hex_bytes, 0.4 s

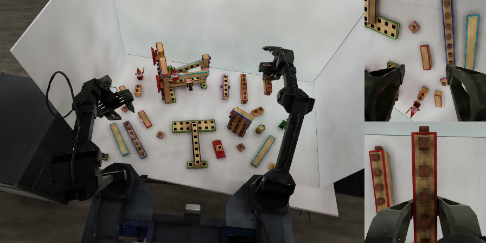R 460 882 773, 2 98 22, 99 2 -16, 31. L -220 745 464, 28 95 13, -89 30 -34, 56. Camera 996, 1 87 50, 100 -1 0

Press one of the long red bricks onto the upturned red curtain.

8497F16E28077F480AFFF81D73681B8C184C7A52EB
